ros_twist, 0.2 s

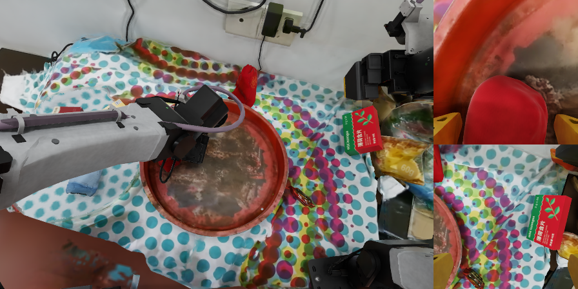R 289 -335 227, 39 -3 -92, -6 -100 0, 93. L 317 30 27, 45 5 -89, -28 -94 -19, 71. Camera 44 3 563, 43 -11 -90, -11 -99 6

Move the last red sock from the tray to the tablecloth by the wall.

right_twist: {linear: {x: -0.026, y: -0.049, z: 0.033}, angular: {x: 0.01, y: 0.04, z: 0.04}}
right_gripper: {position: 0.093}
left_twist: {linear: {x: -0.001, y: 0.000, z: -0.002}, angular: {x: 0.00, y: 0.00, z: 0.00}}
left_gripper: {position: 0.072}
